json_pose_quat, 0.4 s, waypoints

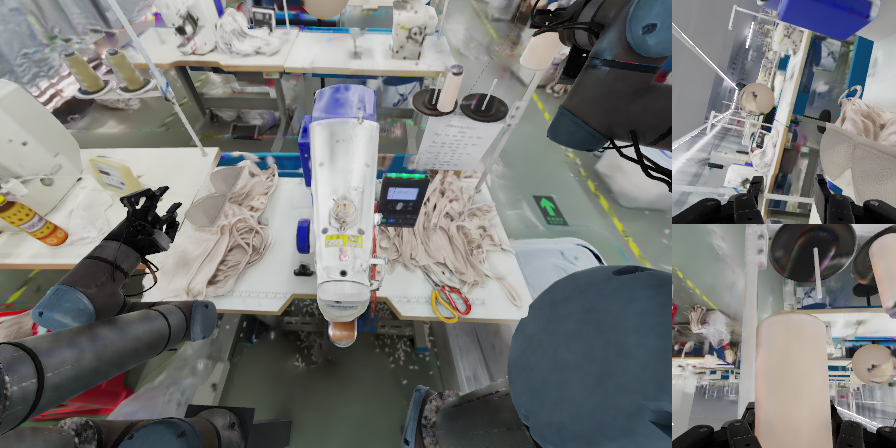R 725 -400 556, 94 -17 -29, 17 98 0, 55. L 483 438 288, 98 -3 -19, -19 -20 -96, 44. Camera 77 -1 754, 59 5 -81, 4 -100 -3
{"right": {"position": [0.725, -0.400, 0.556], "rotation": [0.592, 0.071, 0.801, -0.052], "gripper": 0.055}, "left": {"position": [0.483, 0.438, 0.288], "rotation": [0.393, -0.591, 0.496, -0.501], "gripper": 0.044}}

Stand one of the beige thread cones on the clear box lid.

{"right": {"position": [0.637, -0.427, 0.623], "rotation": [0.591, 0.071, 0.802, -0.051], "gripper": 0.015}, "left": {"rotation": [0.392, -0.591, 0.496, -0.500]}}
